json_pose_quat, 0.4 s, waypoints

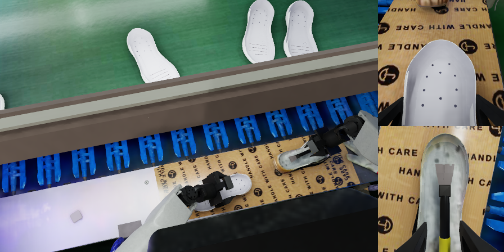R 367 -450 -282, -8 43 -90, 98 21 1, 35. L 306 -128 -347, 8 -81 -58, -99 -11 1, 77. Camera 165 56 793, 34 -7 -94, -20 -98 0
{"right": {"position": [0.367, -0.450, -0.282], "rotation": [0.170, -0.613, -0.758, -0.146], "gripper": 0.035}, "left": {"position": [0.306, -0.128, -0.347], "rotation": [0.310, 0.662, -0.592, 0.339], "gripper": 0.077}}

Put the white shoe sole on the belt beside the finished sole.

{"right": {"position": [0.370, -0.468, -0.242], "rotation": [0.166, -0.616, -0.757, -0.143], "gripper": 0.036}, "left": {"rotation": [0.309, 0.662, -0.591, 0.341], "gripper": 0.066}}
